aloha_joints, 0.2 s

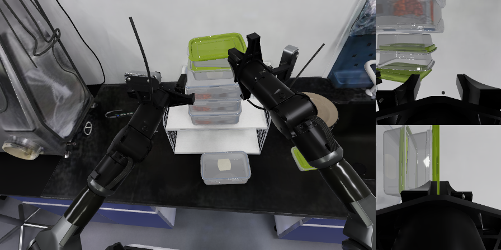R joints 35 100 -116 -16 22 106, 452 -18 511, 88 48 0, 0 -1 100, 3. L joints -34 80 -91 52 31 -49, 403 146 486, 99 -16 -6, 16 99 0, 61. Camera 3 5 813, 59 18 -79, 12 -98 -13
[-0.585, 1.395, -1.597, 0.905, 0.544, -0.858, 0.71, 0.602, 1.753, -2.032, -0.286, 0.377, 1.848, 0.03]

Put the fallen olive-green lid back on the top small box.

[-0.589, 1.385, -1.592, 0.921, 0.535, -0.861, 0.70, 0.601, 1.767, -1.998, -0.305, 0.337, 1.867, 0.00]
